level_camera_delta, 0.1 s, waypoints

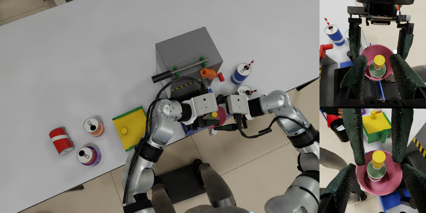R 169 686 181, -81 59 -6, -7 0 100, 66. L 155 660 178, 81 57 13, 16 1 -99, 33. Camera 869, 0 96 29, 100 0 0

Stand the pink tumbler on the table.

R500500500501501500459 L475478495500500500501
